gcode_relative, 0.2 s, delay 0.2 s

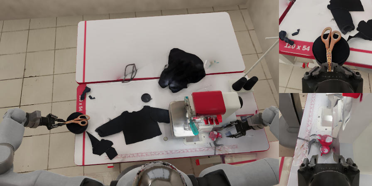R 274 -491 55, -3 49 -87, 100 5 0, 51. L 406 482 70, 10 -57 -82, -99 -17 0, 15. Camera 40 39 1326, 39 -2 -92, -8 -100 -1

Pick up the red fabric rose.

T1 G91 G1 X1.4 Y10.4 Z-15.6 A0.1 B0.0 C-0.3 S51.1
T2 G91 G1 X-0.7 Y0.5 Z-0.9 A0.0 B0.0 C0.0 S32.1
